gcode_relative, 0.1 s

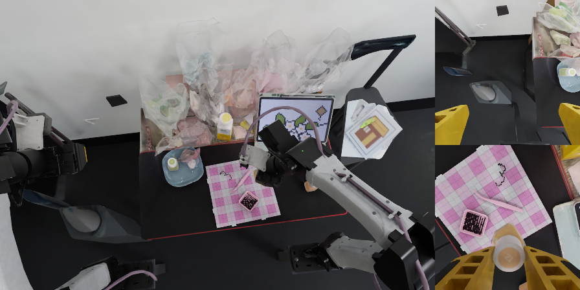R 247 -144 127, 15 25 -96, 90 -43 3, 28. L 276 361 313, 47 2 -88, 2 -100 -1, 94. Camera 29 0 882, 39 -2 -92, -9 -100 -1

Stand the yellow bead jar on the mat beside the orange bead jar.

T1 G91 G1 X-2.3 Y-14.8 Z0.0 A-0.3 B0.0 C1.3 S16.8
T2 G91 G1 X0.0 Y0.0 Z0.0 A0.0 B0.0 C0.0 S94.0
